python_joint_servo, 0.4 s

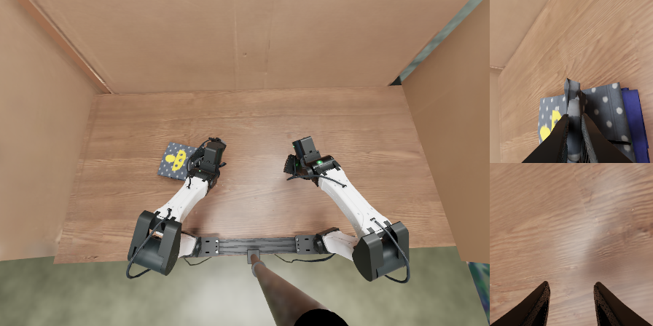R joints 19 81 56 -46 -4 39, 294 -144 125, 34 15 -93, -29 -93 -25, 39. L joints -21 85 42 -6 -34 28, 371 214 119, 71 31 -63, -29 -69 -67, 12. Camera 29 39 930, 33 0 -94, -2 -100 -1
right.servo_j([0.331, 1.406, 0.970, -0.800, -0.063, 0.678])
right.gripper.move(0.039)
left.servo_j([-0.358, 1.486, 0.740, -0.105, -0.586, 0.492])
left.gripper.move(0.012)

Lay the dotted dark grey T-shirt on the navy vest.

right.servo_j([0.311, 1.370, 0.938, -0.818, -0.099, 0.644])
right.gripper.move(0.040)
left.servo_j([-0.421, 1.567, 0.655, 0.067, -0.748, 0.572])
left.gripper.move(0.000)
